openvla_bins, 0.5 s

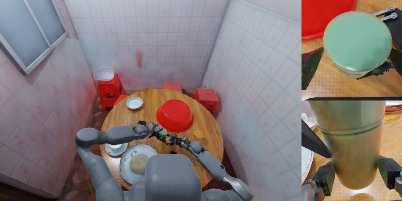R 106 327 1214, -80 -12 59, 53 -61 59, 60. L 107 290 1175, 61 23 75, 50 62 -60, 88. Camera 1192, 0 -69 -72

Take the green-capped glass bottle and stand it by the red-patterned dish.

128 128 128 128 128 128 55 130 128 129 128 129 128 109
